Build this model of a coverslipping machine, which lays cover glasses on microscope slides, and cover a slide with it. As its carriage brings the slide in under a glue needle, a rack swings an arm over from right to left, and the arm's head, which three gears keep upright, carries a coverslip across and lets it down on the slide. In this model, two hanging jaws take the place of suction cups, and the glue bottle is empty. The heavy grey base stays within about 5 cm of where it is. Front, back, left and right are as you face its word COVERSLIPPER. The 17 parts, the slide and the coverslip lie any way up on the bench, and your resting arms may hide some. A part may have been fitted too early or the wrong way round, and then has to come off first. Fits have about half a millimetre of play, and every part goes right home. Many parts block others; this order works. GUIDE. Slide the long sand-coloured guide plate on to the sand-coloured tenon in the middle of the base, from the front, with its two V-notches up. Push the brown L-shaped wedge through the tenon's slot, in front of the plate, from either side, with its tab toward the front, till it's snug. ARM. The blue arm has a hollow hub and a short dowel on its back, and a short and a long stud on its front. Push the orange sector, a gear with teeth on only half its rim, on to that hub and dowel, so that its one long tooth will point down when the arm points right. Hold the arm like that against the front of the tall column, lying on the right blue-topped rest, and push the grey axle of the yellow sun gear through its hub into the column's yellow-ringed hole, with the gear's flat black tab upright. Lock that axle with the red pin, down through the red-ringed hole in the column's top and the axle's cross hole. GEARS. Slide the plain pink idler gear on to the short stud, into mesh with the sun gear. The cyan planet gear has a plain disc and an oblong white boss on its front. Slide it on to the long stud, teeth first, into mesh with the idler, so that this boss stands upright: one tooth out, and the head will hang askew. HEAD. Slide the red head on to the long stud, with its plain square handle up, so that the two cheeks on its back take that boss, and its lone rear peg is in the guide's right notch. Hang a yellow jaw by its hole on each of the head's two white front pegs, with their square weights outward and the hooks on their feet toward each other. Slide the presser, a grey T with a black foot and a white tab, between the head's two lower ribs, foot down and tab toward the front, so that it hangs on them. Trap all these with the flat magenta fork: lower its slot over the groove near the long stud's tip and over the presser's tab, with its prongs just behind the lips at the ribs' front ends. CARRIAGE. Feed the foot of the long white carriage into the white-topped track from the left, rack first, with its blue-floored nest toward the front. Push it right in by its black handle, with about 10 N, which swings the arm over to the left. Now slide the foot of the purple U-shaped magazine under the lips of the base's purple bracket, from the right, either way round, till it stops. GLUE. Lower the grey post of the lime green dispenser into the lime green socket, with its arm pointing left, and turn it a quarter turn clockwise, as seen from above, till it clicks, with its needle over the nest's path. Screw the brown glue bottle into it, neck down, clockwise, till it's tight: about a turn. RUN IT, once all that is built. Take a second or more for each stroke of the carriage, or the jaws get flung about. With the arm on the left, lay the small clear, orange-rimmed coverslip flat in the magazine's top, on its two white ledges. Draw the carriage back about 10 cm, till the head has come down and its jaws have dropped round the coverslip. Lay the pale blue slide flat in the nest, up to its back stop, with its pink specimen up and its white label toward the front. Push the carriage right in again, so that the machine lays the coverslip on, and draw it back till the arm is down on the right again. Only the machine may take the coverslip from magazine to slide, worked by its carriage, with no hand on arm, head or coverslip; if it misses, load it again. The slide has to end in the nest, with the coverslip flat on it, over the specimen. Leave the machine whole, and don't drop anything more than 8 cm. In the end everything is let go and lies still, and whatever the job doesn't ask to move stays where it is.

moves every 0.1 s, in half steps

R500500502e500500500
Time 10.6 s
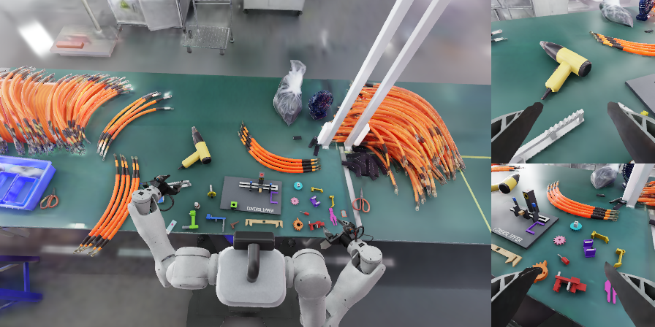C561 R606806337469559575593502537082e573787234 L413806397535558574591498459083e427793283

R497502510502500498500e502500500
R495504520504498496500e506498500
R488504529504496494500e510498501
R485508537506496494500e514498501
R479508546508494493500e516496501
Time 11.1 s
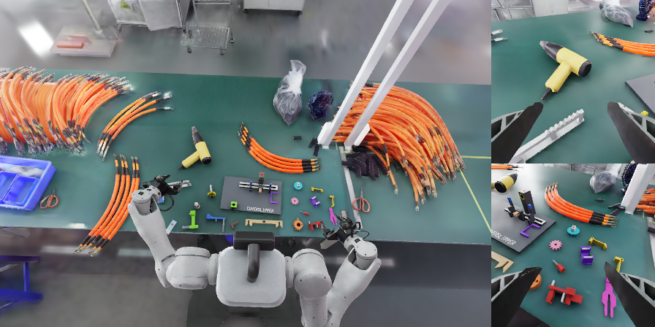C561 R605807345470557577592496539082e575787235 L413806397535558574591498459083e427793283

R473508550509494491500e518496503
R468510556509494491500e518496503
R458510559512494493500e522494502
R450506562514494493500e522492502
R444508560514494495500e524492502
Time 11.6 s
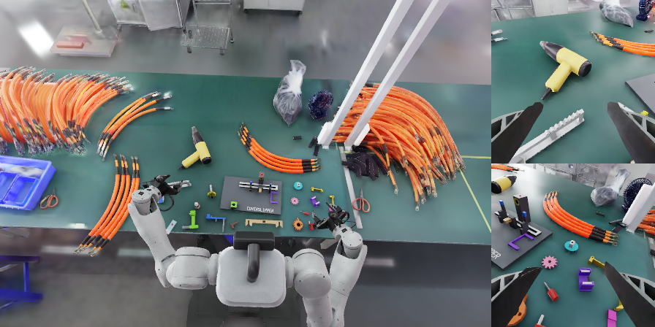C561 R596808360472550582590484540082e580785235 L413806397535558574591498459083e427793283

R436506559514494497500e526492504
R430510553514496499500e526490504
R423510547514498501500e524490502
R419512540514498503500e526490504
R416510532514498505500e526488504
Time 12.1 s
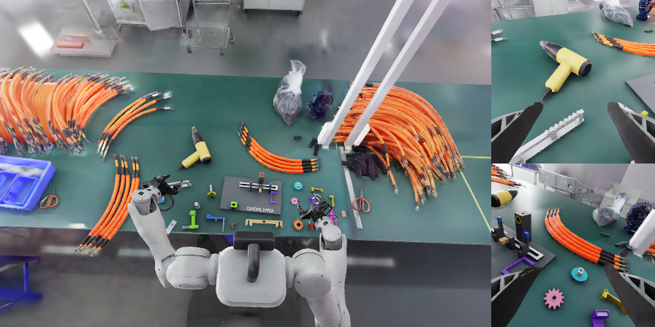C561 R579810374472537588590478538082e587783237 L413806397535558574591498459083e427793283

R417516520511502507500e526488504
R418520510509504509500e526486504
R418522500507504510500e526486504
R425526489503506512500e526486504
R430528477501508514500e526484504
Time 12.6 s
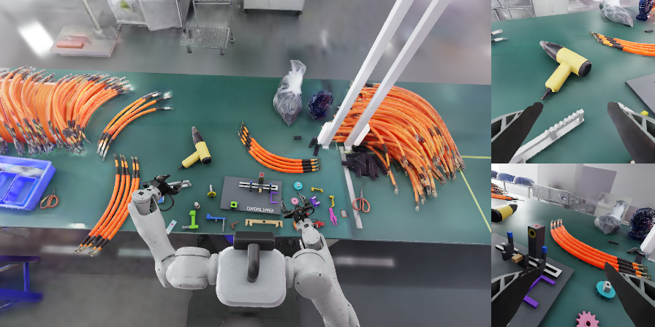C561 R561814376476528593594484529082e593780238 L413806397535558574591498459083e427793283

R438534468499510512500e524484504
R445538458495512512500e524484504
R452542449491512513500e522484504
R460544443491512511500e522484504
R470546438489514509500e520484505
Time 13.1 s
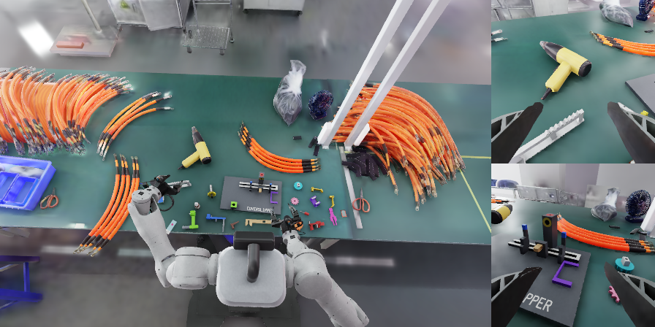C561 R551824364486531594598494516082e599776239 L413806397535558574591498459083e427793283

R477550433485514509500e518486505
R483546431484514507500e518486505
R489544429486514505500e516486505
R493542430486512505500e516486503
R499540432484512503500e514488503
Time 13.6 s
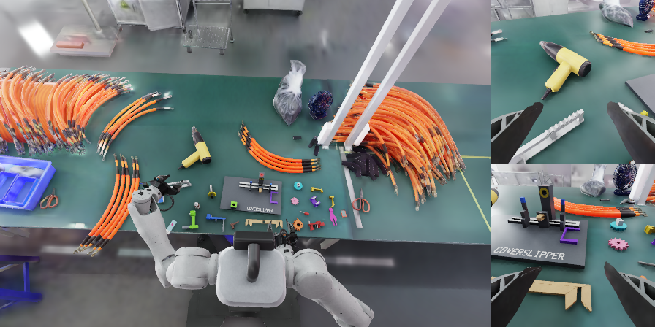C561 R549835347498542591600500503082e604772240 L413806397535558574591498459083e427793283

R504534438484512501500e512490503
R500528446488508501500e510492503
R501520456492506501500e508492501
R504516466492504499500e506494502
R503510480494502498500e504496502
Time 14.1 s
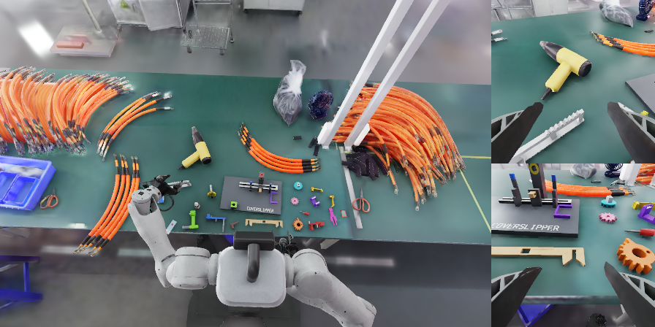C561 R550841336504549587600500495082e606770241 L413806397535558574591498459083e427793283

R499504492e502498500
hold
hold
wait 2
R501506508500500500474
R501512520500500500474
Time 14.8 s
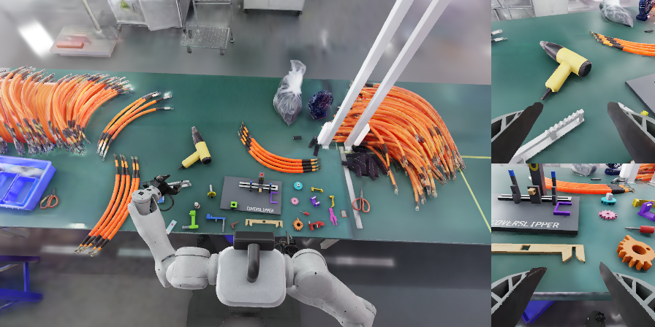C561 R550842337504550586600500496064e606771241 L413806397535558574591498459083e427793283

R502514528502500500486
R502510524
R502512522500500500491
R502514526500500500492
R504508524
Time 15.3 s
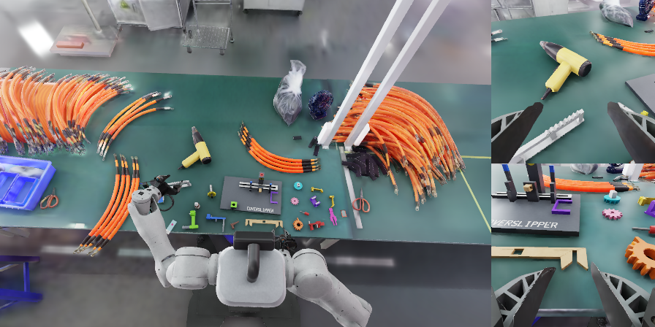C561 R550845342504550586600500496049e604774243 L413806397535558574591498459083e427793283

R501506518
R501508516
R501506514
R501504512
R500502506
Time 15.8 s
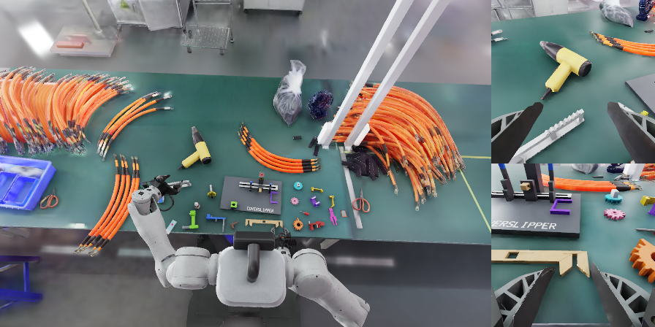C561 R551847345504550587600500496049e603776244 L413806397535558574591498459083e427793283

R500502504
R500500502500500500460
R500500502500500500460
R500500502500500500466
R500500502500500500466
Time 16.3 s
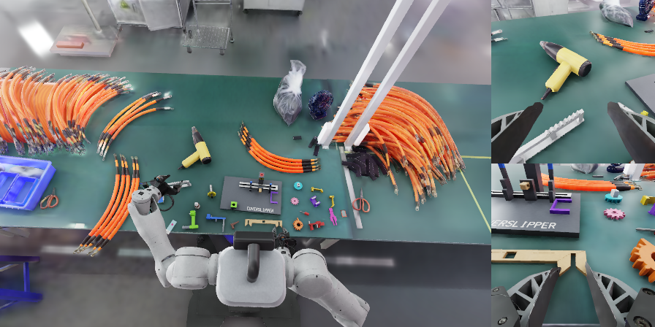C561 R551847345504550586600500496035e603776244 L413806397535558574591498459083e427793283

R500500502500500500466
R500496502
R500492502
R500470502
R502454500
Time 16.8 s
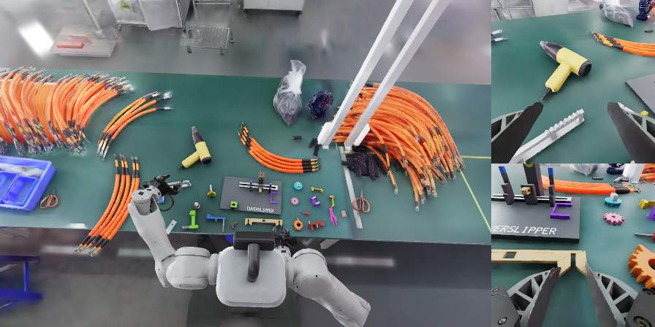C561 R551843346504550586600500496035e604775244 L413806397535558574591498459083e427793283

R500446498
R500448498
R500468498
R500490498
hold
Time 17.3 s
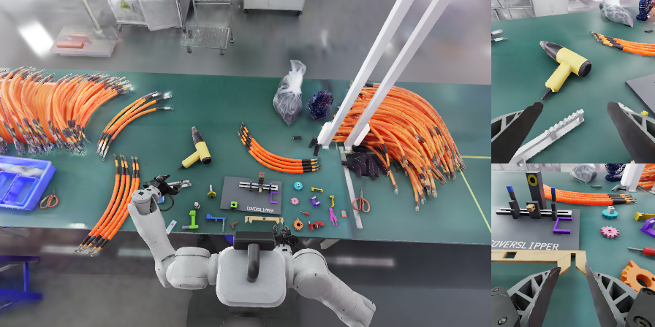C561 R550835346504550587600500496035e606772244 L413806397535558574591498459083e427793283

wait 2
R498498502502500500490e500500500
R487490513504496502490e500504506
R468478528510490505490e501510514
R451464544517482507490e500514524
R438454554519478509490e500518532
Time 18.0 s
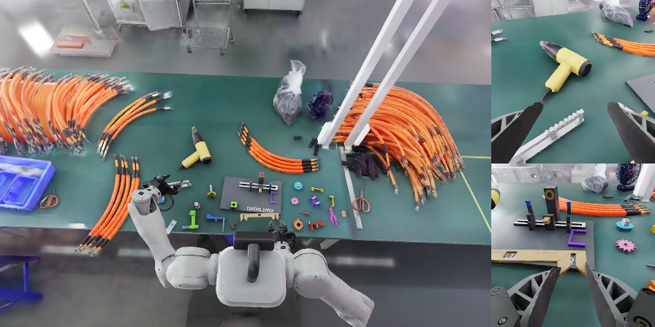C561 R543830352494543590600504505035e606774248 L413806397535558574591498459083e427793283

R424440563523472508490e499522542
R412426564529468508490e499524550
R402416561533464508490e500524558
R392404556534458506490e499522566
R385396546536454503490e499518572
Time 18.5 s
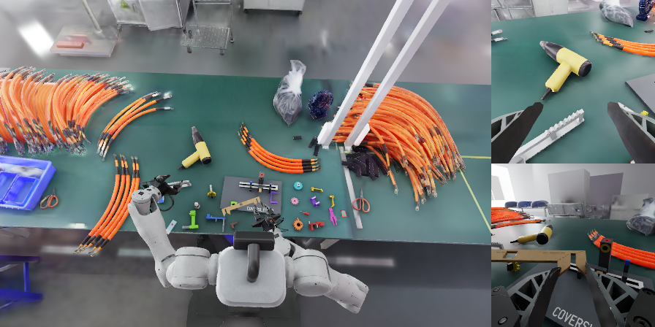C561 R517809366460517590592504540035e606779262 L413806397535558574591498459083e427793283

R382390532538450501490e499514578
R383390516540446497490e500508584
R384394500541444491490e500500588
R391402484543444487490e500492592
R400416469545444481490e501482594
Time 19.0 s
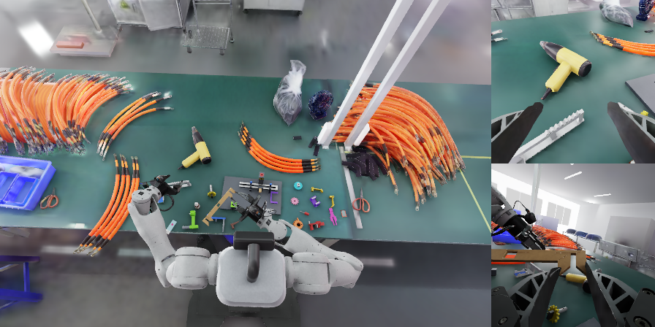C561 R487784365420495560559476577035e607779283 L413806397535558574591498459083e427793283

R411434458544444475490e501474594
R424452451544444471490e500464592
R442470450544446465490e500456588
R463490454543450461490e502446584
R481506463543454457490e501438578
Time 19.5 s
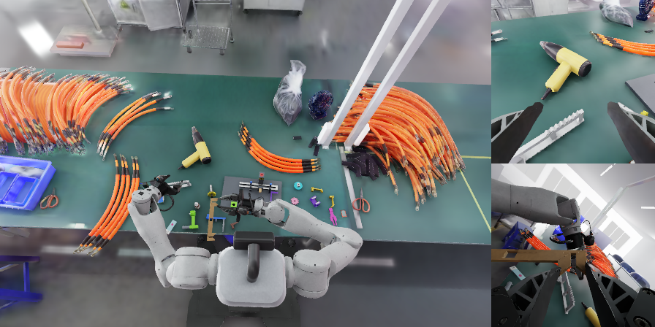C561 R471777352401510514504436577035e607769305 L413806397535558574591498459083e427793283

R500522474541458451490e501434570
R517528487539462449490e500430562
R534532504539468449490e500426554
R549532519539474449490e501422546
R562528532535478449490e501422538
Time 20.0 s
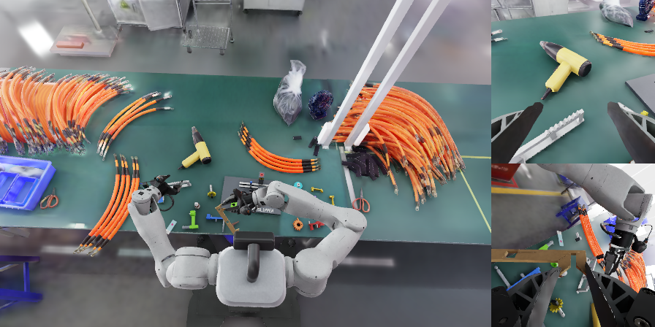C561 R480786350416554495450427546035e607751319 L413806397535558574591498459083e427793283

R571522541533482450490e500426530
R574514549531488452490e500430524
R574504549527492456490e499434518
R572496551525494460490e499438512
R568490549522496464490e499446508
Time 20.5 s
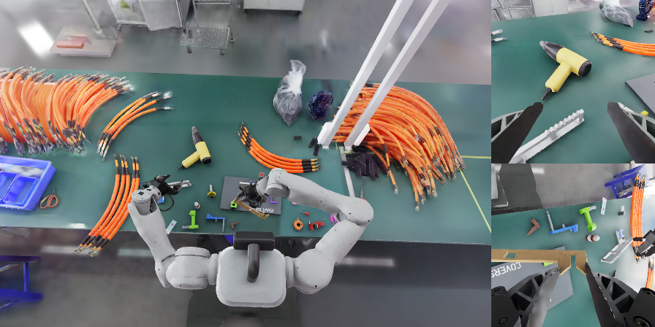C561 R499789362445583505420446524035e607734324 L413806397535558574591498459083e427793283

R559486542518498471490e498456504
R549486535514500477490e500464502
R536488526511500483490e500474500
R521492517507500489490e500484500
R509498507e500494500
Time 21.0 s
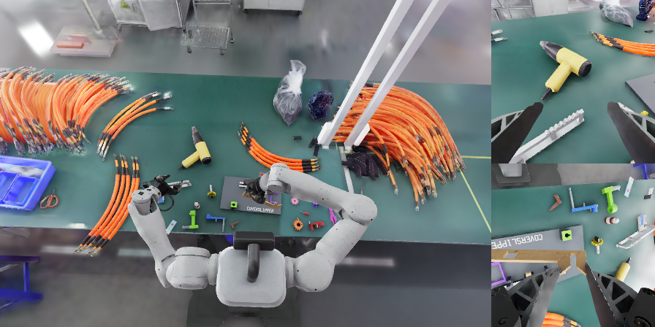C561 R508787368459590514412457520035e607727325 L413806397535558574591498459083e427793283

hold
hold
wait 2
R500514506500500496490e492502507
R499550520503502486490e474506524
R496594534506506474490e449514544
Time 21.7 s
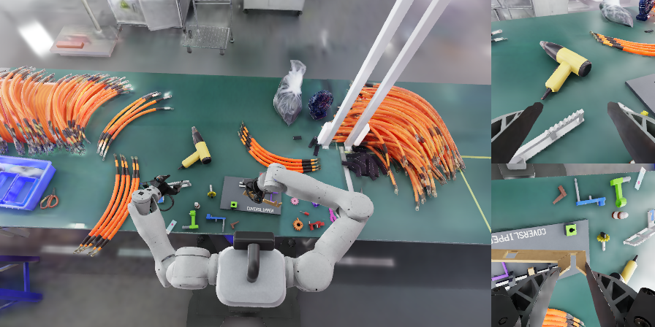C561 R509794372466593517409463520035e602728328 L413806397535558574591498459083e427793283

R497630540511506463490e424520557
R497644542519504459490e408526559
R495638542527500456490e396530555
R491618541531494460490e393532546
R484590535532490468490e402528531
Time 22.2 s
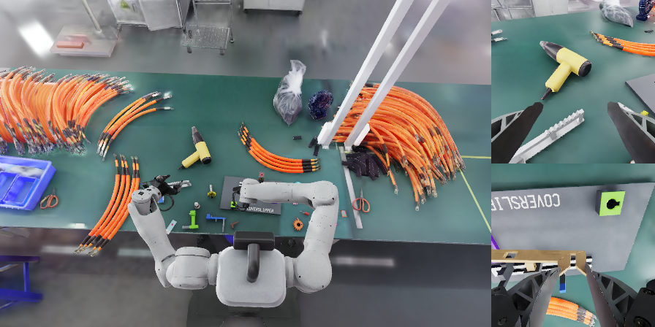C561 R507823384497592538402491516035e581734341 L413806397535558574591498459083e427793283

R484562529528490476490e423524519
R487536515517492485490e451516509
R494516504506498494490e480508503
R500504502
hold
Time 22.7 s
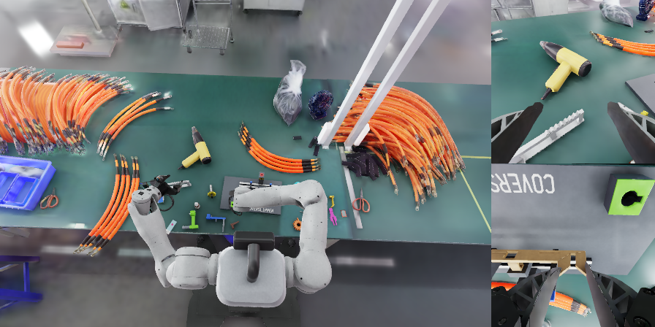C561 R504831388506586551401501510035e570737344 L413806397535558574591498459083e427793283

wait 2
R502502502
R502502504
R502502506
R502502506498500500490
R503502508
R502502506
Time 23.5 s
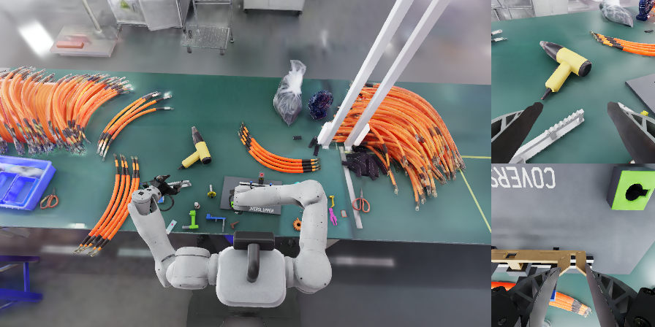C561 R505831390506586551401501511035e570737344 L413806397535558574591498459083e427793283

hold
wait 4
R500500502
hold
R500500504
R500500506
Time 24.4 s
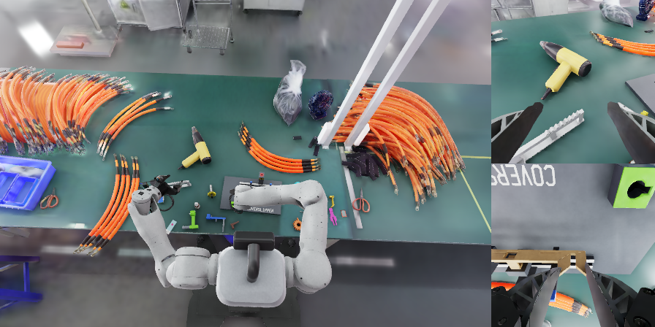C561 R505832390506586550401501511035e570737344 L413806397535558574591498459083e427793283

R501500508
R500500506
R500500506
R501500508
R500500500
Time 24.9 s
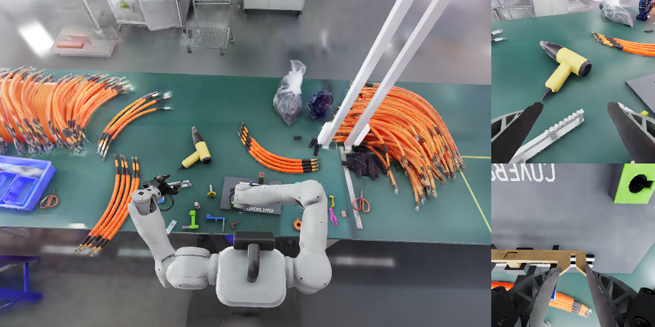C561 R505831391506587550401501511035e570737344 L413806397535558574591498459083e427793283

hold
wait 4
R500500504
R500500506498500500490
R500500506
R500500506
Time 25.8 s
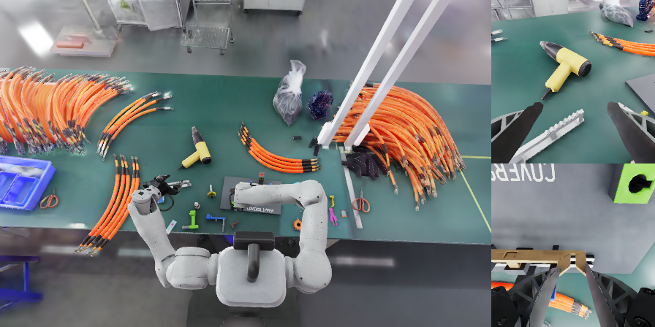C561 R505832391506587549401501511035e570737344 L413806397535558574591498459083e427793283

R500500506
R500500506
R500500506
R500500500
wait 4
R500500498
R500500494
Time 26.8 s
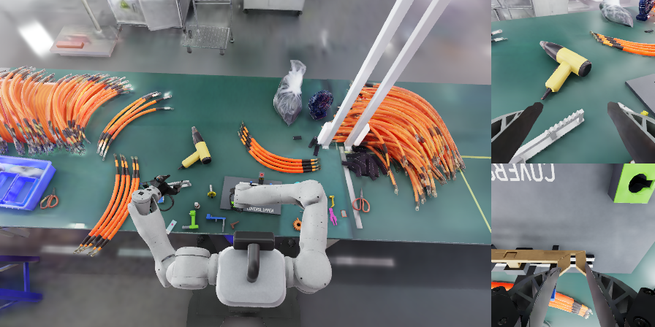C561 R505832391506587549401501511035e570737344 L413806397535558574591498459083e427793283

R499500492
R500500494
hold
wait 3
L508500505500502498500e500500504
L533500518500508496500e501498514
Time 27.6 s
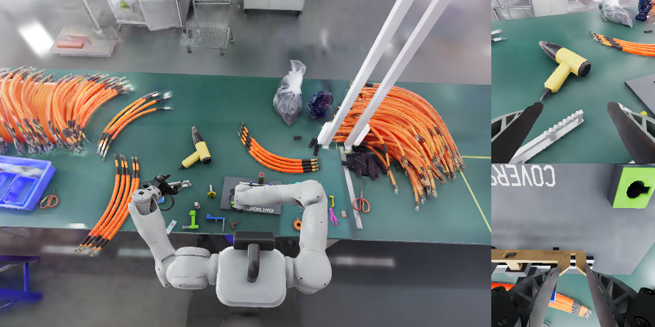C561 R505832390506587549401501511035e570737344 L415806398536558573591497458083e427793284

L568500533501518492500e500496530
L601498545501526488500e501494544
L626496551499532486500e500490556
L644492552499538486500e501484566
L654490547499542488500e501478574
